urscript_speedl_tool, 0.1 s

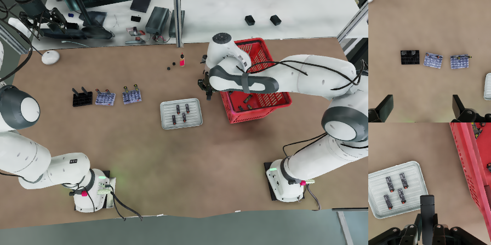R 121 898 568, -2 100 -3, 99 2 -11, 21. L -570 635 706, 1 100 -1, 99 -1 15, 88. Camera 1166, -1 91 41, 100 1 0

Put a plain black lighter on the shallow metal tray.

speedl(in_tool([-0.038, -0.080, 0.243, 0.01, -0.03, -0.33]), a=5) # right
rq_move(255) # right
speedl(in_tool([0.000, 0.000, 0.000, 0.00, 0.00, 0.00]), a=5) # left
rq_move(0) # left
